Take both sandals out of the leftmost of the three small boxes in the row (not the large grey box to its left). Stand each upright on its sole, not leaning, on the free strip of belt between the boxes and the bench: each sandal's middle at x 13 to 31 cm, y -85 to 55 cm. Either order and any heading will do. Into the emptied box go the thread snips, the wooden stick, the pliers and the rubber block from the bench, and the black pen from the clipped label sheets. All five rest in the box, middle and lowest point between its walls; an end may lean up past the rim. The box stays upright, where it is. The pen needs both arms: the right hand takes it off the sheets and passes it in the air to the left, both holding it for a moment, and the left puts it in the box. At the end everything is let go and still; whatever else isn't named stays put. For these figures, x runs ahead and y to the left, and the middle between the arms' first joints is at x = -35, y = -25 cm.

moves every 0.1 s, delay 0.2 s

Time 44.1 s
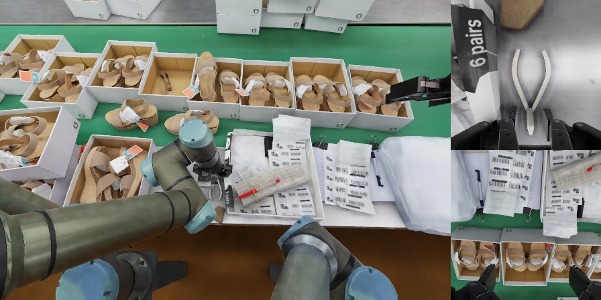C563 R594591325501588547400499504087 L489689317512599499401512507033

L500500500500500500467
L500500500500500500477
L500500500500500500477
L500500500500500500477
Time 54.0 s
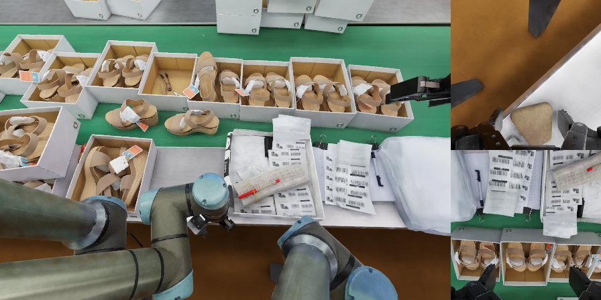C563 R594591325501588547400499504087 L491690282500600500428500570069

L500500500500500500460
L500500500500500500460
L500500500500500500460
L500500500500500500460
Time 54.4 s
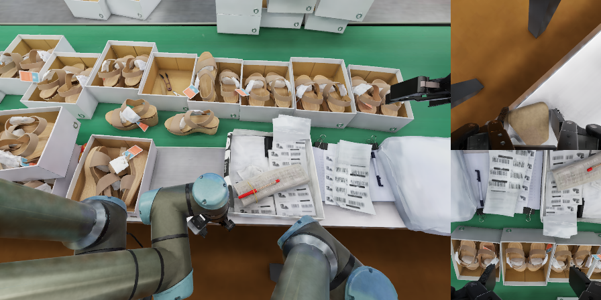C563 R594591325501588547400499504087 L491690282500600500428500570052

L500500500500500500460
L500500500500500500460
hold
L500490502
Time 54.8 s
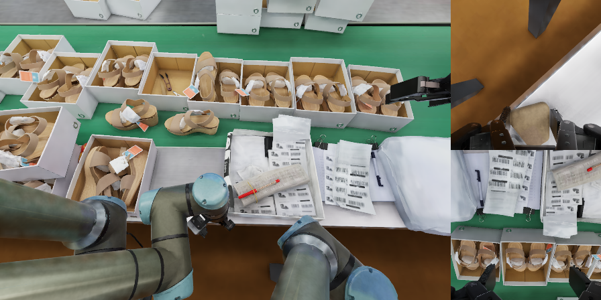C563 R594591325501588547400499504087 L491690282500600500428500570050

L499480503
L498465515
L497459524
L496460533
L495467532
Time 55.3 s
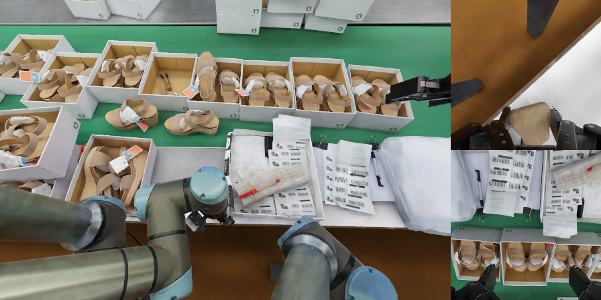C563 R594591325501588547400499504087 L490682284500600500428500570050

L496479526
L497485519
L499494509
L500497504
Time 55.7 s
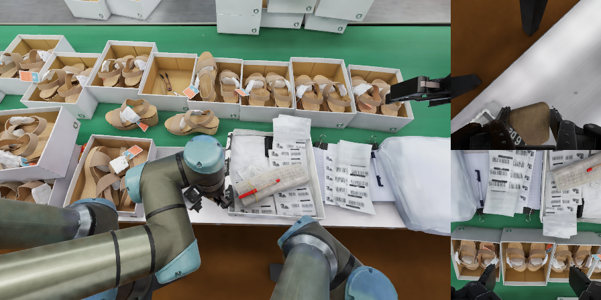C563 R594591325501588547400499504087 L488671295500600500428500570050

hold
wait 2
L500488507
L500477513
L498459530500498500490
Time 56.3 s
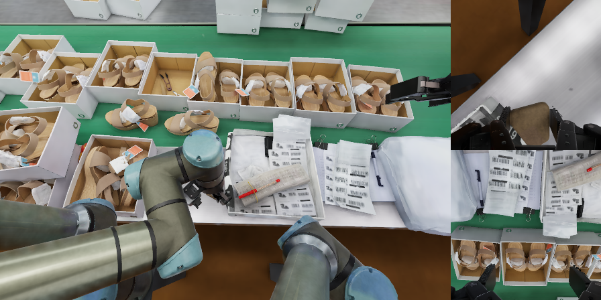C563 R594591325501588547400499504087 L488670297500600500428500570050

L496450541500497500490
L490452557500494500490
L485463564500493500490
L479481572500491500490
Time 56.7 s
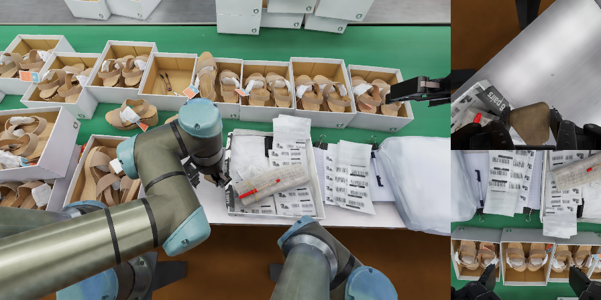C563 R594591325501588547400499504087 L487655308500600500426500568050

L476491574500491500490
L474500575500490501490
L474500575500489500490
L474501575500488500490
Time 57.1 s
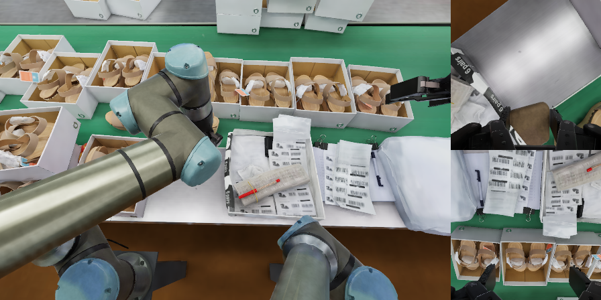C563 R594591325501588547400499504087 L480648334500600500420500559050

L473501575500488500490
L474501575500488500490
L473501575500487500490
L473501575500487500490
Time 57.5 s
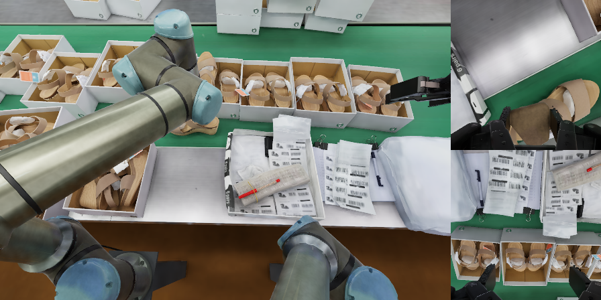C563 R594591325501588547400499504087 L471648361500600500412500547050

L473501575500487501490
L473502575500488501490
L473502575500488500490
L473502575500489500490
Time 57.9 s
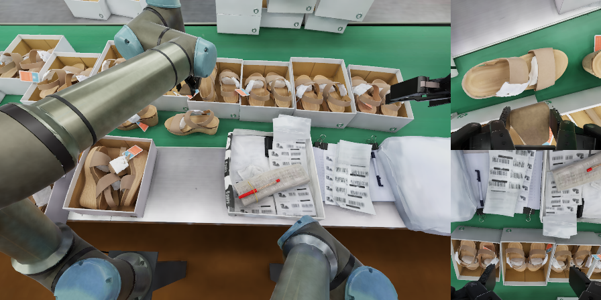C563 R594591325501588547400499504087 L461648389499600501405499532050

L473501575499489500490
L474502575499490500490
L473503575500490500490
L476516568500492500490
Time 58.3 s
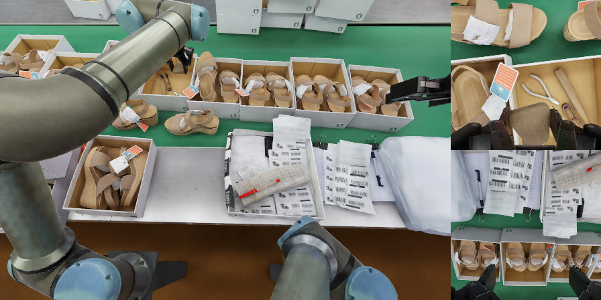C563 R594591325501588547400499504087 L450648420499600500401499517050

L477527562500493500490
L484550543499496500490
L489563529
L496572511
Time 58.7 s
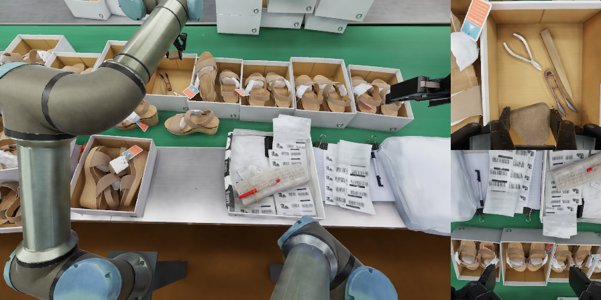C563 R594591325501588547400499504087 L443655440500600500400500508050

L498571504
L500557498
L500544499
L500527499
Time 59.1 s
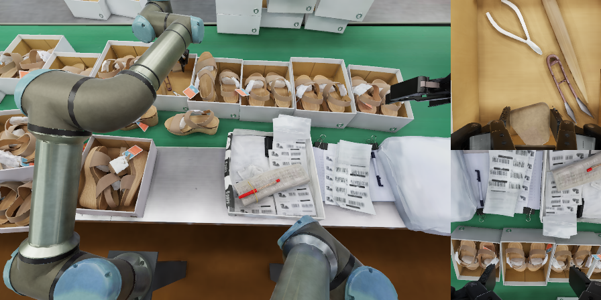C563 R594591325501588547400499504087 L441679445500600500400500507050

L500520499
L500510499
L500505499
L499502499
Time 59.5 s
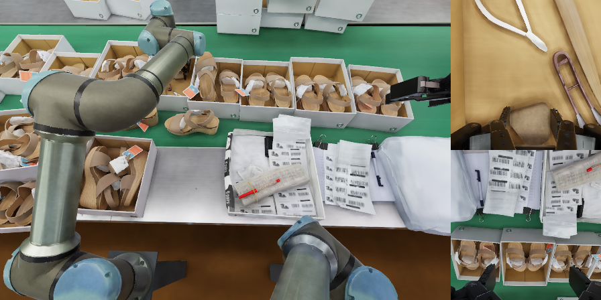C563 R594591325501588547400499504087 L441689445500600500400500507050

hold
hold
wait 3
L500500500500500500514
L500500500500500500511
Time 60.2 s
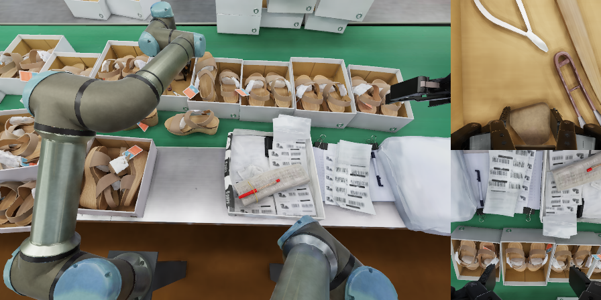C563 R594591325501588547400499504087 L441690445500600500400500507050

L500500500500500500511
L500500500500500500507
hold
hold
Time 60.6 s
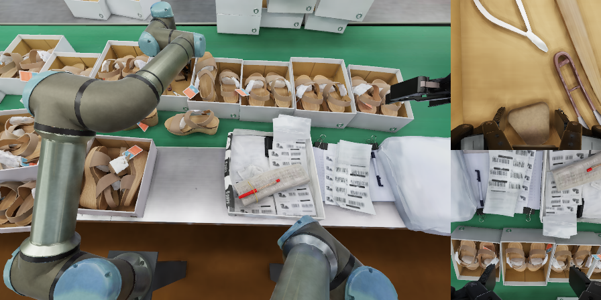C563 R594591325501588547400499504087 L441690445500600500400500507062

hold
R508509499499500500460 L500486500
R516519498498500500460 L500472500
R531537497494501500460 L501445500
R539547496492501501466 L501430500
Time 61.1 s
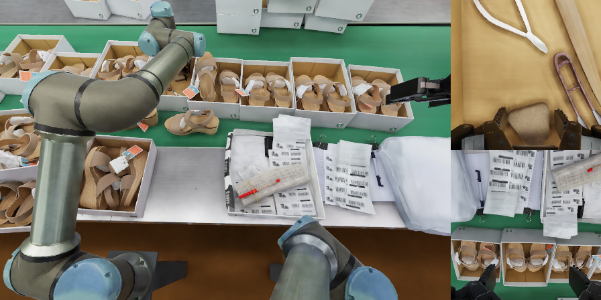C563 R596593325501589546400499504078 L441688445499600499400500507061

R547556495489502501483 L507419493501500498500
R548558494488502501489 L512421485501499496500
R547560495486502501500 L524428470500499489500
R546562495485502501500 L530435461499499483500
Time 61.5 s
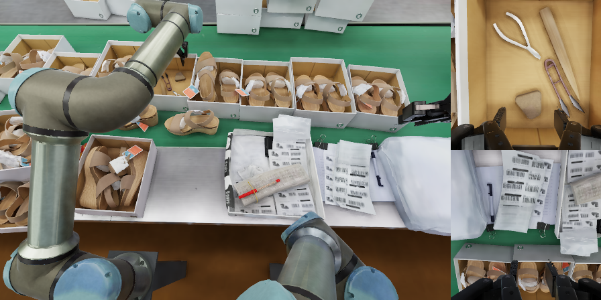C563 R610610323501593537400499506036 L442664444501600500400501507061

R542564495485502501500 L540448449499499477500
R540565495485502501500 L542456445499498475500
R534567495487502501500 L545464440499498473500
R530569496487502501500 L546465440498498473500
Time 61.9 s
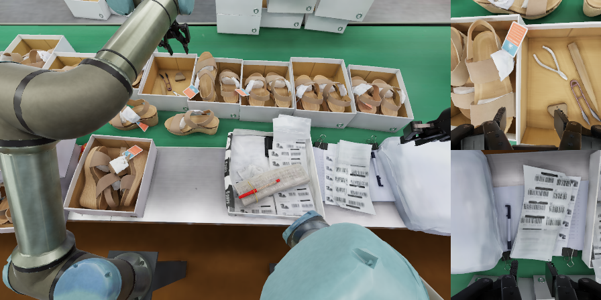C563 R626632322501598519400499509036 L454642429523597499403523506061

R521564497490501501500 L546467439498498474500
R516556498492501501500 L546466439498498475500
R509540499496500500500 L542470444499499479500
R505529499497500500500 L537472450500499483500
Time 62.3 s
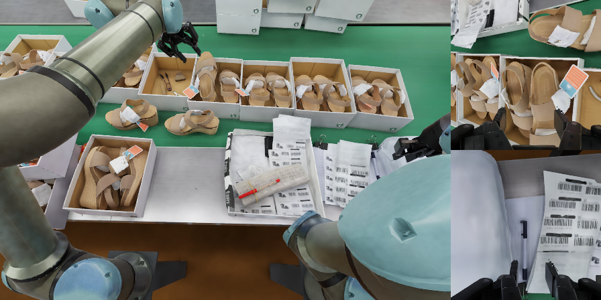C563 R637656320500600504401500511036 L471630407554584498416554502061

R501513500 L527481465500500490500
R500506499 L519486475500500494500
L509493489
L504496495
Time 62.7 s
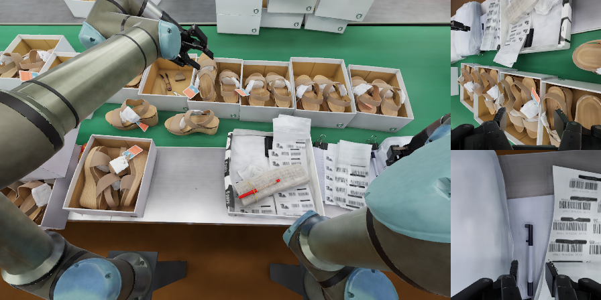C563 R638665320500600501401500511036 L483621391569572498428569502061

hold
hold
hold
R500511499500500500488
R499522498500500500488
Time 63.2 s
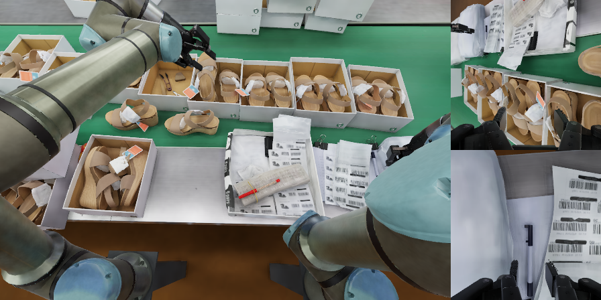C563 R638666320500600501401500511036 L485620389570571498429570502061

R499538497500500500488
R499545497
R499542498
R499533499
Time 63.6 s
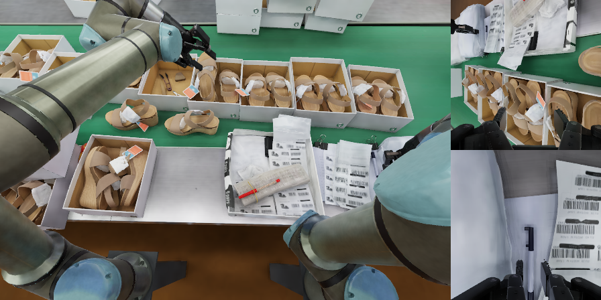C563 R638677319500600501401500511024 L485619389570571498429570502061

R500520500
R500515500
R500507500
R499504500
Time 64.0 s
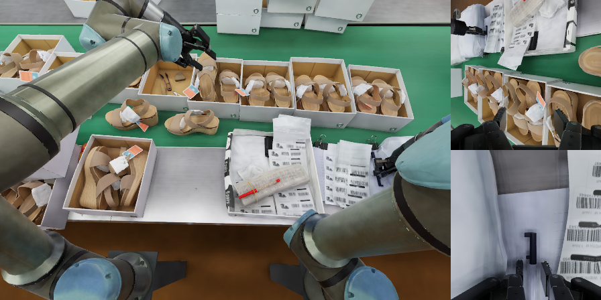C563 R638686319500600501401500511024 L485619389570571498429570502061

R499502500
R499502500
R499501500
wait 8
R499501500499500500476
R499501500500500500476
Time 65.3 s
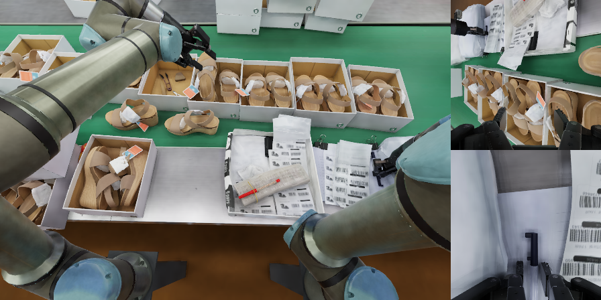C563 R638687319500600501401500511023 L485619389570571498429570502061

R499501500500500500476
R499501500500500501489
R499500500500500501489
R499500500500500501489
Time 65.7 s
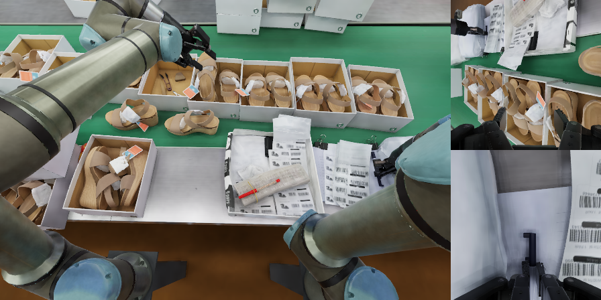C563 R638687319501600501401500511011 L485619389570571498429570502061

hold
hold
R498487499
R497473499
R496453500
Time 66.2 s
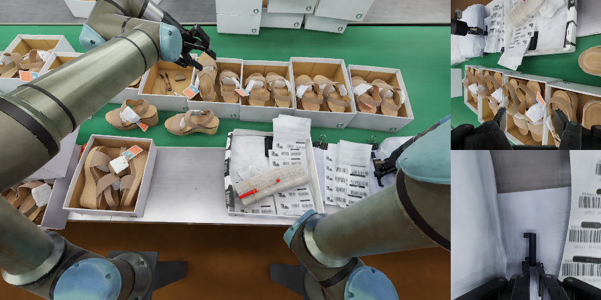C563 R638686319500600501401499511011 L485619389570571498429570502061

R494444501
R493451502
R494465502
R497485502
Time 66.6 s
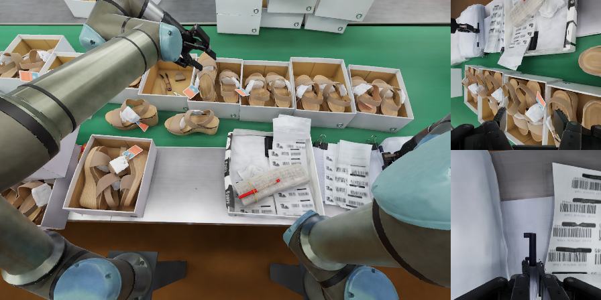C563 R636668319500600501401500511011 L485619389570571498429570502061

R499493501
hold
hold
R491488504
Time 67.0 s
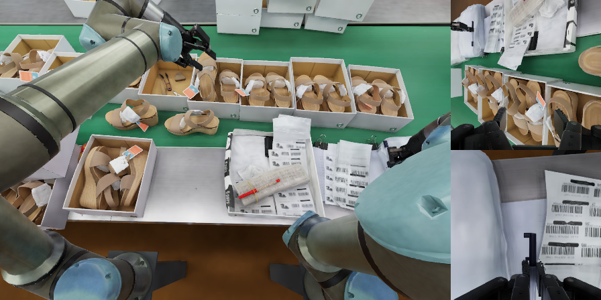C563 R635664319500600501401500511011 L485619389570571498429570502061

R483477506
R466459512500500502490
R455451516500500504490
R441449522501500507490
R435455523501499509490
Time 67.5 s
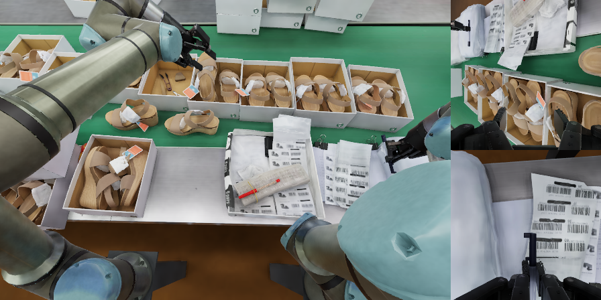C563 R627655321498600501401498511011 L485619389570571498429570502061

R429465525501499512490
R426470526501498513490
R424480528501498514490
R422486529501498515490
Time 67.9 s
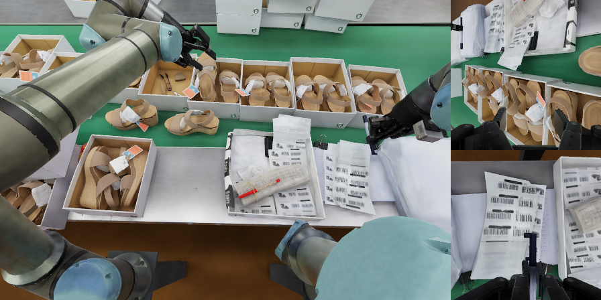C563 R603639330486599501401486510011 L485619389570571498429570502061

R422493529501499516490
R421494529501499516490
R421495529501498516490
R421495530501498516490
